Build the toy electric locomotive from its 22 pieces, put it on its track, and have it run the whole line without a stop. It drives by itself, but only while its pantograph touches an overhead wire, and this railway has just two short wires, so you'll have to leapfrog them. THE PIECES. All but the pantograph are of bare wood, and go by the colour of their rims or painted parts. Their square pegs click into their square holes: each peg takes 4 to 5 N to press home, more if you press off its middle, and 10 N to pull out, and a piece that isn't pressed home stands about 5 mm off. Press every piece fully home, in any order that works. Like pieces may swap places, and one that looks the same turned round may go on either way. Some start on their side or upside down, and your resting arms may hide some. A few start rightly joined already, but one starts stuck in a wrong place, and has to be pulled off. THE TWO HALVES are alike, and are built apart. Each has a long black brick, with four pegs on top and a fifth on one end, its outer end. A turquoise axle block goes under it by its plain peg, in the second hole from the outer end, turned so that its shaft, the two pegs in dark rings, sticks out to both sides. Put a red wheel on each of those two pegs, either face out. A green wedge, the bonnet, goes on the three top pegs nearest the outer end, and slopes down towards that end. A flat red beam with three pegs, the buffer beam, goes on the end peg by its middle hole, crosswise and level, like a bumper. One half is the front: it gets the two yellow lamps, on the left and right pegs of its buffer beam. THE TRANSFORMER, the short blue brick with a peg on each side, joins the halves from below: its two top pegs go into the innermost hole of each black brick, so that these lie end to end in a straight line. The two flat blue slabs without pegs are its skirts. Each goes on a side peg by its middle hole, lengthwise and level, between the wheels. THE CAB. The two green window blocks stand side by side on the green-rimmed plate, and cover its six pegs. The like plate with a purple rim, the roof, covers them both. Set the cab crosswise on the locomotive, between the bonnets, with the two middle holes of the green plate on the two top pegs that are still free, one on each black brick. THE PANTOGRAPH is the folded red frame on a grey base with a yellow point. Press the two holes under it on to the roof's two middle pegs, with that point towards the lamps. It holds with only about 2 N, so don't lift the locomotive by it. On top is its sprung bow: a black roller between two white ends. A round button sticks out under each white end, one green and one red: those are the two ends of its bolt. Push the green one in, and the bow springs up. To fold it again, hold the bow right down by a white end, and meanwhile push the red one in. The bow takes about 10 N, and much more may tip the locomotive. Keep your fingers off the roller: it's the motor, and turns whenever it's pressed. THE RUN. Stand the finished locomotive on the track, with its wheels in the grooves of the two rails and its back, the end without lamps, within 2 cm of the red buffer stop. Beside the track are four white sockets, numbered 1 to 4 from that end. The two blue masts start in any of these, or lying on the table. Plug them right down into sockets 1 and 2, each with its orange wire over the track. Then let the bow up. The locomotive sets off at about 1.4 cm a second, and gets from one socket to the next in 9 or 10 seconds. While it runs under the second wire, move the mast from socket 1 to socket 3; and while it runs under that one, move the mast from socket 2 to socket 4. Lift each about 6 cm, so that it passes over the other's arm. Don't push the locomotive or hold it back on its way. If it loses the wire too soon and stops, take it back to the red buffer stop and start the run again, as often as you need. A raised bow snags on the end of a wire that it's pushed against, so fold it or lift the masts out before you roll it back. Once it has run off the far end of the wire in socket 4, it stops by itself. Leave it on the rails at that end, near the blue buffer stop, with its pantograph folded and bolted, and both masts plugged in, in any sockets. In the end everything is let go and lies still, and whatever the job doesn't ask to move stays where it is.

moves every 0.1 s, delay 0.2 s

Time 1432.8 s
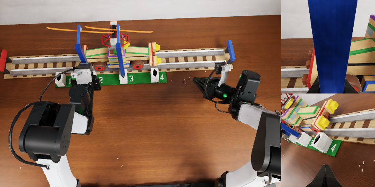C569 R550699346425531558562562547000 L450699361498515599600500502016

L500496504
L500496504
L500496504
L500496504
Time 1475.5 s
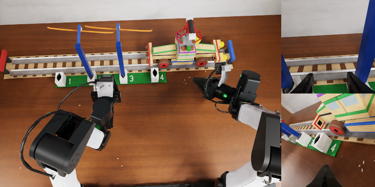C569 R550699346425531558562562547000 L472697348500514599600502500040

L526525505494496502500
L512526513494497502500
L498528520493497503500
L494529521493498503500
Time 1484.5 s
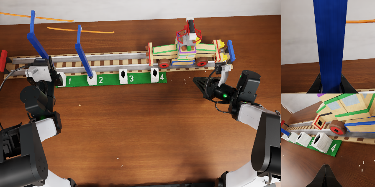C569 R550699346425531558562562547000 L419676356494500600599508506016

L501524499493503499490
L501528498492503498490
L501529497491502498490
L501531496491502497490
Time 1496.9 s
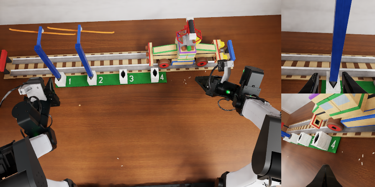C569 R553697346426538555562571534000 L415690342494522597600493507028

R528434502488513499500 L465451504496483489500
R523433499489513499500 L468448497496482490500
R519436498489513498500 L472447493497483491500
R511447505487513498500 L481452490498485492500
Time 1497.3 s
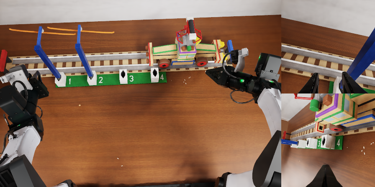C569 R559682345430548553562577511000 L406681344485536592596482522028

R507454513485514498500 L488456490499487494500
R499465526484515498500 L503460496499492497500
R491479536481515498500 L515463502499496499500
R492495529484513499500 L515471505
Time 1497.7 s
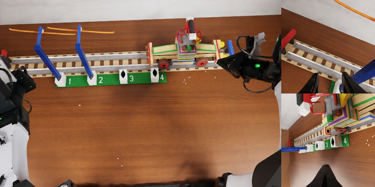C569 R562663345437557553563577492000 L401668340477545586590475537028

R493500527485514499500 L521476510501502503500
R491497526486515498500 L527481512500504504500
R486494531487514498500 L535481516500506505500
R485496529488514498500 L537482516501507506500
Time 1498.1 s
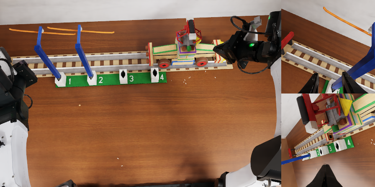C569 R558659354443566549561574473000 L407660342478547585590476537028

R486499526489515498500 L537485516500507507500
R486500524489515497500 L537488516500507507500
R491500518492512498500 L525492513500505506500
R493501516494511498500 L525495512499505506500
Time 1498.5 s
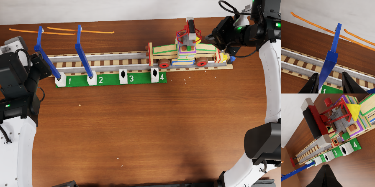C569 R552657362449572547559569458000 L421655347485545588594479527028

R494502514494511497500 L531497512498507507500
R490501515494511497500 L540495514499509508500
R491502512496508498500 L528496511500506507500
R495507510497507498500 L528496509499506507500
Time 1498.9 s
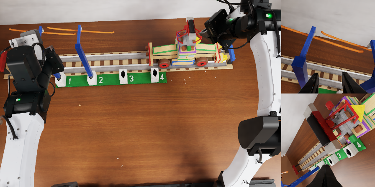C569 R548656366454576546555565448000 L431652350490545589597484519028

R498509508497507498500 L532496509499506507500
R496511509497506498500 L541493510500508507500
R496510508498505498500 L529496508500506506500
R498512507499503498500 L528497506500505506500
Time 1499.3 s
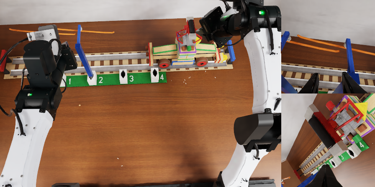C569 R546657368457577546553563443000 L443650353496544590599488510028

R500513505499503498500 L533497505500506507500
R500518502498502498500 L542495505501508507500
R500515500497502498500 L530497504500506506500
R500508499 L529497503500505506500
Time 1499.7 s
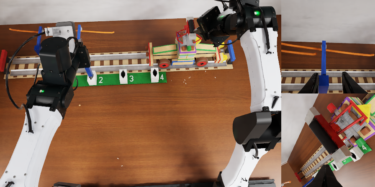C569 R545659370458577547552563442000 L454648354502543590600492502028

R499503499 L534497503501506507500
R500503499 L541496503502508507500
R499503499 L542499507503507507500
R499503499 L541501512504506506500
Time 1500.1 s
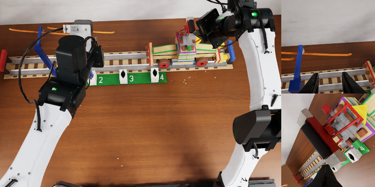C569 R545661370458578547552562441000 L465646354507543590600497493028

R499503499 L542504514505506505500
R499503499 L529505511503504504500
R499503499 L529507512504503504500
R500502499 L532507515506503503500
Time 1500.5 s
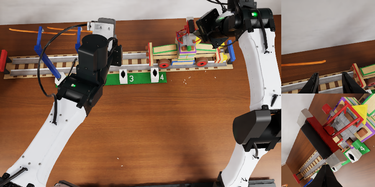C569 R545661370459578547552562441000 L479646357514539591599501485028

L540511517506505503500
L529513512503503503500
L529515512504503503500
L532513513507503501500
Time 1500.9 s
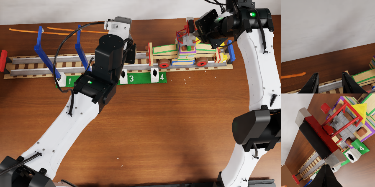C569 R545662370459579546552561441000 L489649361518533592598502480028

L539521514506504502500
L529525509502503503500
L529528507502502503500
L531524507505502501500
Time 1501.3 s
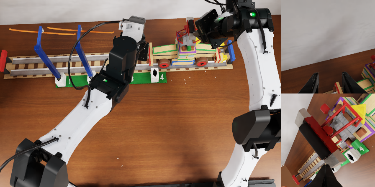C569 R545662370460579546552561440000 L500651365523525594597502476028

L538531506505503502500
L529534503501503504500
L528537501501503504500
L530533499504503502500
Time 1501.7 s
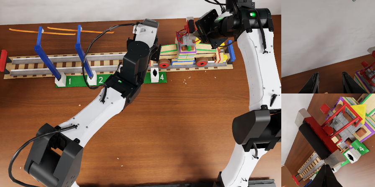C569 R545662370460579546552561440000 L510655368527517595596502472028

L537541497504503502500
L529544496500502504500
L527546493499502504500
L527542491502502502500
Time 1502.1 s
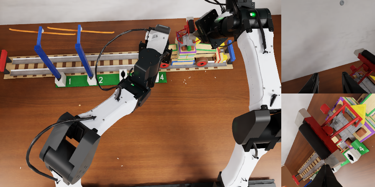C569 R545662370460579546552561440000 L520659369531508595595501469028

L531546488503503501500
L525547489499503504500
L523550486499502505500
L522543485502502502500
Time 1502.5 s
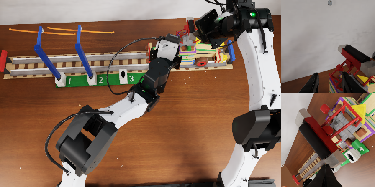C569 R545662370460579546552561440000 L529666368535500594594499465028

L521543485501502503500
L520548484499502505500
L516542485499502504500
L513538486500501503500
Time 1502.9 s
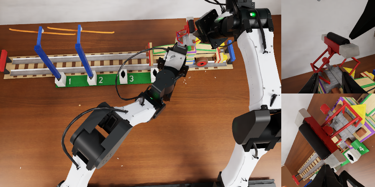C569 R545662370460579546552561440000 L536672365538494593593499462028

L508533489498501504500
L507531495497500505500
L507526499498500505500
L509524501498500504500
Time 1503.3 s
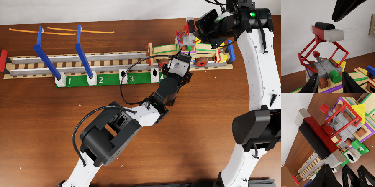C569 R545662370460579546552561440000 L540677362539492592592498461028

L509518501499500503500
L508511502
L508510504
L508511505
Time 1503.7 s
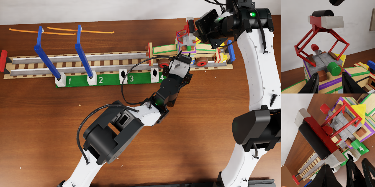C569 R545662370460579546552561440000 L541681363539493592592499461028

L507514505499500503500
L506514502499500503500
L505514500499500503500
L504513499499500503500
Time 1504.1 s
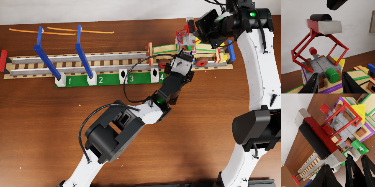C569 R545662370460579546552561440000 L543680365539492592592499461028

L504513499499500503500
L504513499499500503500
L504513499499500503500
L504513499499500503500
L502512499
L501506499
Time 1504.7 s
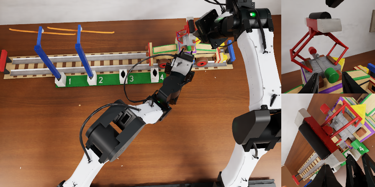C569 R545662370460579546552561440000 L543681365539493592592500461028

hold
hold
hold
hold
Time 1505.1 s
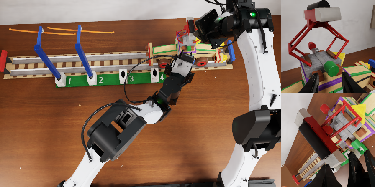C569 R545662370460579546552561440000 L543684365539494592592501461028

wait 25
R500501500 L501501502
R499502500 L501501504
R499502500 L502500506
R499501500 L503500508
R498500501 L503500509
R498500502 L503501509
R498500502 L503501508
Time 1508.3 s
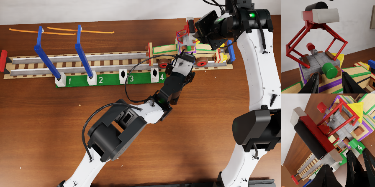C569 R545663369460580545552560439000 L544683366539494592592501461028

R499500502 L502501507
R499499502 L501501507
R499498502 L500501506
R499498502 L500502506
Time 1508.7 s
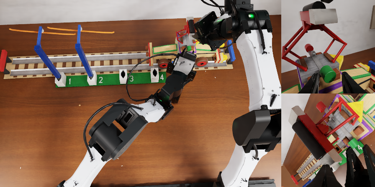C569 R545664369460580545552560439000 L545683367539494592592501461028

R499498502 L499502505
R499498502 L499502505
R499498503 L499501505
R499499502 L499502505
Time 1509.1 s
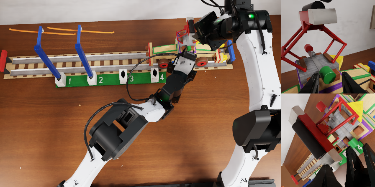C569 R545664369460580545552561440000 L545683367539494592592501461028

L499501505
L499501505
L499501505
L499501505
L499501505
L499501505
L498501504
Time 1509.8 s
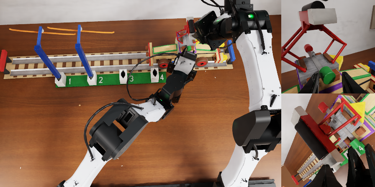C569 R544663369460579546552561440000 L545683367539494592592501461028

L498501503
L499500502
hold
hold
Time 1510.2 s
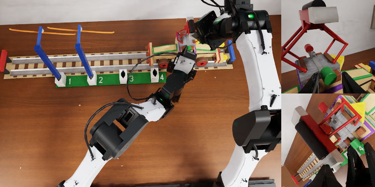C569 R544663369460579546552561440000 L545683368539494592592501461028

hold
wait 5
R500500500500500500504 L500500500500500500494
L500500500500500500494
L500500500500500500489
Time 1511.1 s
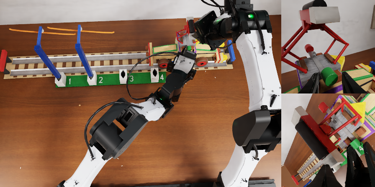C569 R544663369460579546552561440000 L545683368539494592592501461027

L500500500500500500489
L500500500500500500490
L500500500500500500491
L500500500500500500494
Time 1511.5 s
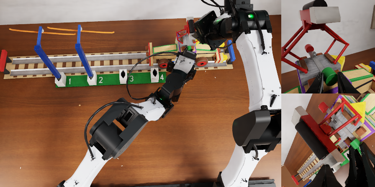C569 R544663369460579546552561440000 L545683368539494592592501461018

L500500500500500500504
hold
hold
R500501500
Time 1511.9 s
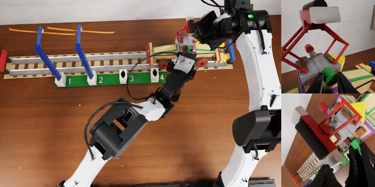C569 R544663369460579546552561440000 L545683368539494592592501461018

R500503500
R501506500
R501509498
R501510497497500499500
R502509496497500499500
R502508496497500499500
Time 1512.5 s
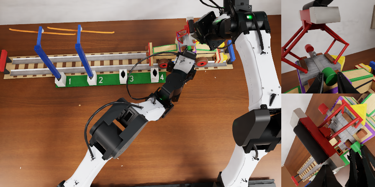C569 R544665370460579547552562441000 L545683368539494592592501461018

R502511496496501499500
R503514496495501498500
R503515496495501498500
R503515496495501498500
R503515496495501498500
R503515496495501498500
R503515496495501498500
R503515496495501498500
R503515496495501499500
R503514496495500499500
R502514497495500499500
R502513498496501499500
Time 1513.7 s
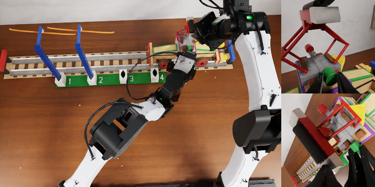C569 R545665370460579547552561441000 L545683368539494592592501461018

R502513499496501499500
R502514498495501499500
R502514498495500499500
R502513499496500499500
R502513499496500499500
R502513499496501499500
R502513499496501499500
R502513498495501499500
R502514498495500499500
R502513499496500499500
R502513499496500499500
R502513499496501499500
R502513499496501499500
R502514499495501499500
R502514498495500499500
R502513499496500499500
R502513499496500499500
R502513499496501499500
R502513499496501499500
R502513499495501499500
R502514498495500499500
R502513499496500499500
R502513499496500499500
R502513499496501499500
R502513499496501499500
R502513498495500499500
R502514498495500499500
R502513499496500499500
R502513499496501499500
R502513499496501499500
R503520498495501498500
R504527497494501497500
R504535496492501496500
R505543496490501495500
R505550496487501494500
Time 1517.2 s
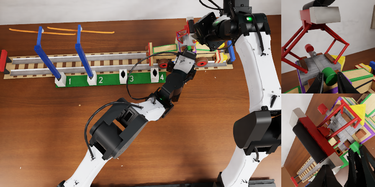C569 R545665370460578548552562441000 L545684368539494592592501461018

R506557495485502493500
R506560495486502494500
R507564494488502496500
R507563493486502495500
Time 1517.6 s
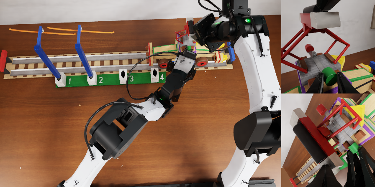C569 R545666370462579548553562441000 L545684368539494592592501461018

R507561492483502493500
R507560492481502492500
R507563492480501491500
R508563491483502493500
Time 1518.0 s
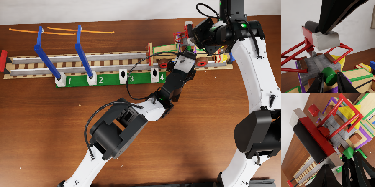C569 R545671370462579548553561441000 L545684368539494592592501461018

R509561490485502495500
R509559489487502497500
R509555488488502498500
R509550488486502497500
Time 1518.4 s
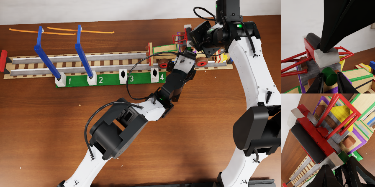C569 R545676370464581546554558439000 L545684368539494592592501461018

R509549488483502495500
R508548488481501494500 L502500498
R509549490480501493500 L504500496
R509548492484501494500 L504500494500499500500
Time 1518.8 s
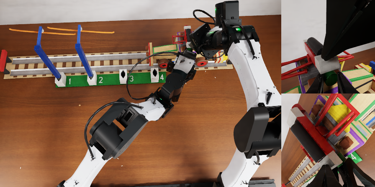C569 R545677369464581546554558439000 L545684368540494592592502461018

R509548492488502496500 L504500493499497500500
R509549492490502497500 L502501493499495499500
R509549491490502498500 L502500491499494499500
R509548492487502497500 L502500491499494499500
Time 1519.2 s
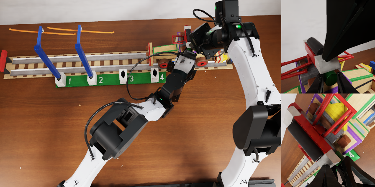C569 R545677369464582544554557438000 L545684368539494592592501461018

R508548492484501495500 L502500492499495499500
R507547492483501494500 L502500493500497500500
R508547494483501494500 L502500494
R509547494486501495500 L502500495
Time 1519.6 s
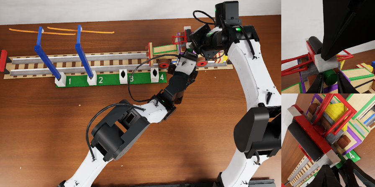C569 R545678368464582545554557438000 L545684367535495594594501465017

R509547494488502496500 L502500495
R508540495490501497500 L502500495
R507534496490501497500 L502500496
R506529497491501497500 L502500496
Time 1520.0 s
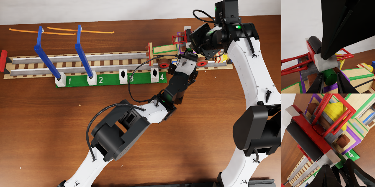C569 R545678368464583544554556437000 L545684367534495594594501466017

R506529497491501497500 L502500496
R505526498492501498500 L502500496
R505524499493500498500 L502500496
R504521500494500499500 L502500497
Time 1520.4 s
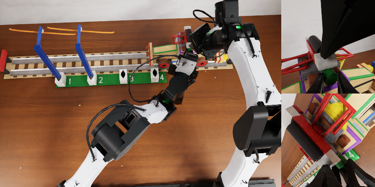C569 R545678368464583544554556438000 L545684367534495594594501466017

R503518500495500499500 L502500498
R502516501496500500500 L502500498
R502514501497500500500 L502500499
R502514501497500500500 L502500499
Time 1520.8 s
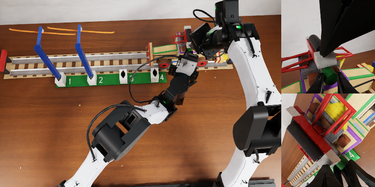C569 R545677369464582544554557438000 L545684366533495594595501467017

R502515500496500500500 L502500499
R502515500496500500500 L502500499
R502515500496500500500 L502500499
R502515500496500500500 L502500499
R502515500496500500500
R502514500496500500500
R501514500497499500500
R500514500497499500500
R500514500497499500500
R500514499496499500500
R500514499496499500500
R500514500497499500500
R500514500497499500500
R500514499497499500500
R500514499496499500500
R499514499496499500500
R499514500497499500500
R498505501500499502490 L501500499500501500490
R497496502502498503500
R497488501504498505500
R497479501506498507500
R497470500509498509500 L501500499500501500514
R498460500512499510500 L501500499500501500512
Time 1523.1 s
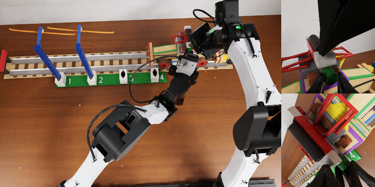C569 R545677369463582545554558438000 L545684366533495594595501467017

R498452499513499511500 L500500500500501500508
R498443499514499511500 L496501503
R498440500515499510500 L494501499
R497442500515499510500 L493501496
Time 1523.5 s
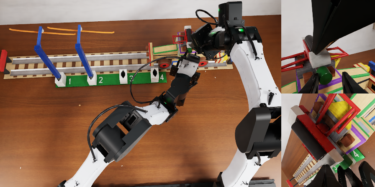C569 R545676369459578547550562440000 L547683365535494594594501465028

R497449499514498509500 L490502488
R497455498512498508500 L487502482
R498461498510498506500 L485496478
R497462498510498505500 L483485477501497499500
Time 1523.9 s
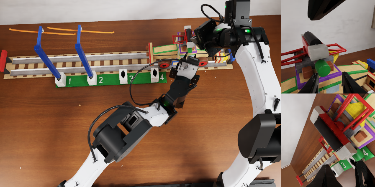C569 R545669370455572552546569444000 L547686362536495593593501464028

R498463498510499505500 L484476485502496497500
R498463498510499504500 L483476488502495497500
R498463498509499504500 L481480489502495497500
R499463499509498504500 L481483488501495498500
